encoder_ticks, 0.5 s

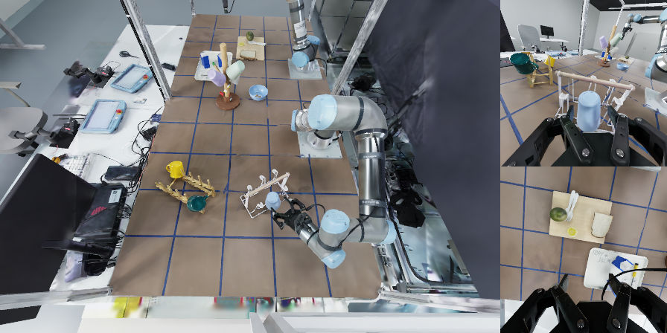R joints 60 -68 66 -88 -90 140, 633 -583 305, -1 1 -100, -17 99 1, 83. L joints -3 -129 -74 -127 57 154, 300 840 159, 50 -75 -44, -78 -61 15, 72. Camera 447 1137 1015, -2 -49 -87, -100 -1 3
2732,1279,2794,1050,1026,3642,83,2013,585,1210,601,2701,3799,72

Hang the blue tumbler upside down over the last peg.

2732,1279,2794,1050,1026,3642,84,2014,577,1210,603,2701,3802,72
